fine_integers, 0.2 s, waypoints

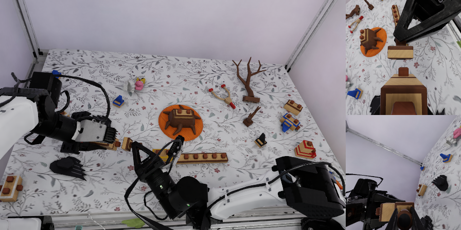R 208 184 152, 84 52 12, 31 -28 -91, 17. L 229 271 142, 12 -71 -69, -91 20 -36, 31. Camera -122 206 699, 62 -18 -77, -10 -98 15
20792,18435,15152,-14897,4621,-11532,1720,22933,27114,14183,14876,-21495,10131,3122

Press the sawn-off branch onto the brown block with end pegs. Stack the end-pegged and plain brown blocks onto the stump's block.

20350,19058,15173,-14913,4488,-11421,300,22936,27128,14169,14884,-21503,10122,1823
